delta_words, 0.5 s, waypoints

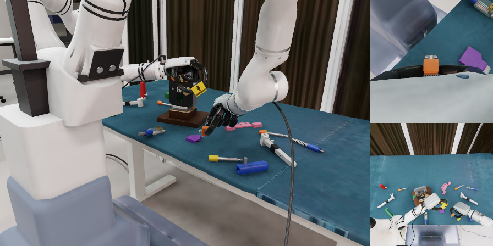R 61 312 764, -69 72 7, 7 -3 100, 17, tips -9 100 116, -25 114 147, -24 69 86, -40 74 73, -55 78 62. L 39 202 850, 45 58 -67, 82 -56 6, 39, tips -12 92 124, 3 128 151, 10 72 83, 28 75 80, 45 79 71. Camera 377, 0 35 94, 100 0 0

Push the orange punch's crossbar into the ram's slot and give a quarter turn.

R right 58 up 37 away 22 tipaway 3 cw 7 tipright 2 close 17i500500500 L right 26 up 2 near 14 tipnear 9 tipleft 6 close 39t500499501i500500500
